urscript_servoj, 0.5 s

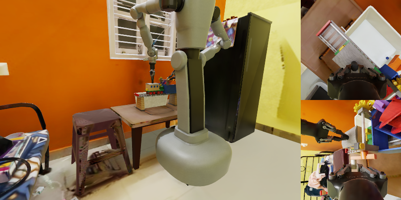R joints -57 34 -40 104 104 -11 -4, 268 -21 309, 28 80 -53, -3 -55 -83, 17. L joints -25 -77 118 -88 149 -11 -32, 395 81 279, -4 -1 -100, 68 -73 -2, 21. Camera -814 885 450, 81 -53 -25, -54 -84 1
servoj([-0.9984, 0.5966, -0.6948, 1.8130, 1.8144, -0.1865, -0.0634]) # right
rq_move(213) # right
servoj([-0.4368, -1.3480, 2.0538, -1.5346, 2.6007, -0.1995, -0.5550]) # left
rq_move(202) # left

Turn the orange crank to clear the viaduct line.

servoj([-1.0019, 0.5812, -0.6928, 1.8227, 1.8167, -0.1863, -0.0700]) # right
rq_move(177) # right
servoj([-0.4480, -1.3469, 2.0549, -1.5463, 2.6037, -0.1971, -0.5576]) # left
rq_move(168) # left
